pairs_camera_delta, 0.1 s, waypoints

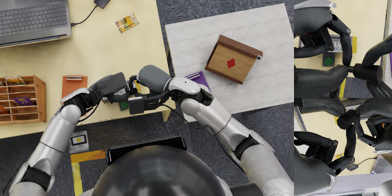R -42 -22 1075, -58 31 76, -57 -81 -11, 16, tips 48 118 97, 42 136 120, 16 103 60, 2 115 66, -20 114 63. L -66 -12 1100, 76 47 44, -23 84 -50, 5, tips 58 -131 92, 45 -139 107, 21 -111 51, 1 -118 56, -19 -119 55. Camera 1260, 0 -16 -99

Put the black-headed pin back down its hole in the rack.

R: position x=+0 y=+0 z=+0 rotation rx=+0.1 ry=-0.5 rz=-0.3 grip=-16 index index_x=+0 index_y=+0 index_z=+0 ring ring_x=+0 ring_y=+0 ring_z=+0 | L: position x=+0 y=+0 z=+0 rotation rx=-0.2 ry=-0.1 rz=-0.1 grip=+21 thumb thumb_x=+0 thumb_y=+2 thumb_z=+3 index index_x=+0 index_y=-1 index_z=+0
